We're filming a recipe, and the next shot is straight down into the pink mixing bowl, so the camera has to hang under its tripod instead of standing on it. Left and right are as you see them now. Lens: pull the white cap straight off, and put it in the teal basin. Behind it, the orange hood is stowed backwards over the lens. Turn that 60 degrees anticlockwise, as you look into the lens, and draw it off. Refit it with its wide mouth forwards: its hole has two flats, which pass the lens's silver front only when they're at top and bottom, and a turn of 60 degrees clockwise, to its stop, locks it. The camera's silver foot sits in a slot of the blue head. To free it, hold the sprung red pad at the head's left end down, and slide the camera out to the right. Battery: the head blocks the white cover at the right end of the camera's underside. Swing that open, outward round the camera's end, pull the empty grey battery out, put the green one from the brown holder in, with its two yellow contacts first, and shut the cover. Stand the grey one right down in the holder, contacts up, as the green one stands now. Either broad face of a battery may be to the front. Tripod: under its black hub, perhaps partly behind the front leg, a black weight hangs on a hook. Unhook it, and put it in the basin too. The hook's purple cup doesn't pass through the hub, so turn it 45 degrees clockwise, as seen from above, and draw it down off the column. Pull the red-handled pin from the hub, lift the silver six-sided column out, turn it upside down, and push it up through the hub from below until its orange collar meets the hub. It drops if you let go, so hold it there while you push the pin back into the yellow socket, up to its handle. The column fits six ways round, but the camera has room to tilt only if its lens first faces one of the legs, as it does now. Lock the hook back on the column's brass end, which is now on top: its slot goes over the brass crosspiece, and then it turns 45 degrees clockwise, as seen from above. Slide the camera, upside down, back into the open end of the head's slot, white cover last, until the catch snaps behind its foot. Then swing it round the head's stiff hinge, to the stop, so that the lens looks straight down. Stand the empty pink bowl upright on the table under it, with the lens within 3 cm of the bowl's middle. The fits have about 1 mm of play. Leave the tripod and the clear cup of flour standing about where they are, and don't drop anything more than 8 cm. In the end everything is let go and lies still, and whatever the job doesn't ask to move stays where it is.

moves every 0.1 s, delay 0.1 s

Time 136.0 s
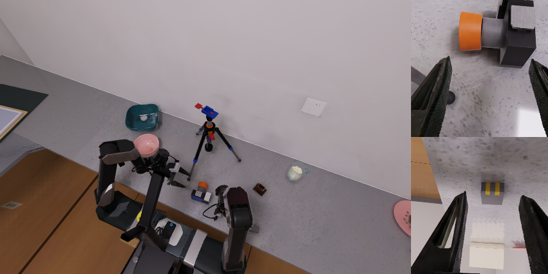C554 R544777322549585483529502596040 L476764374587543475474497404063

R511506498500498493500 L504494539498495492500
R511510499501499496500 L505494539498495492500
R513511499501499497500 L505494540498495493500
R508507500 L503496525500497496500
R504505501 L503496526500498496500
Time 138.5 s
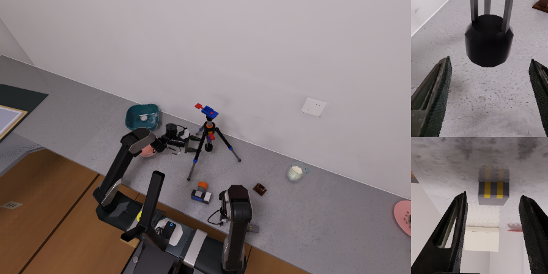C554 R552782320560578484526500597040 L495758422598514487487500401063

L502501498
L501501498
L501501498
L501501499
L501500499
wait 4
R504503499
R506505498
R507505496
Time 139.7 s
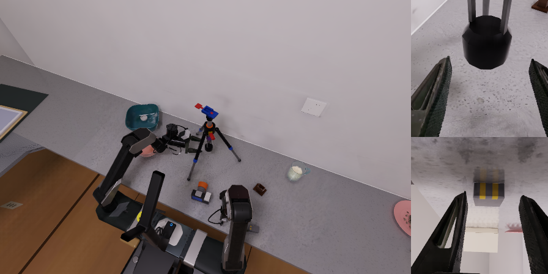C554 R553783321560579485526499597040 L496758422598514486486499401063

R506505495
R506506496
R505506496
R504505496
R503504496
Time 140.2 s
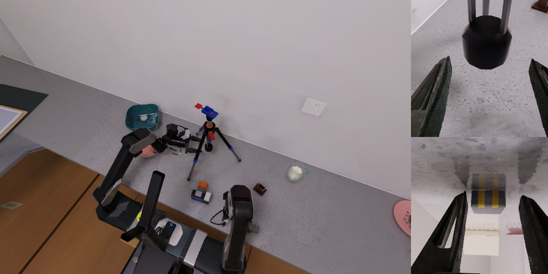C554 R555785321559579485526498597040 L496758422598514486486499401063

R502503496
R501501497
R501500498499499499460
R501500498499499499460
R500501498499500500474
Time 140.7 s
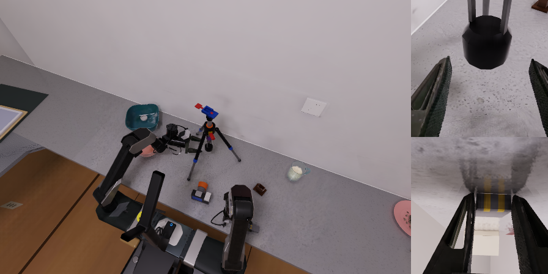C554 R556786320560579485526499597027 L496758422598514486486499401063

R500501498499500500474
R500500499499500500474
hold
hold
hold
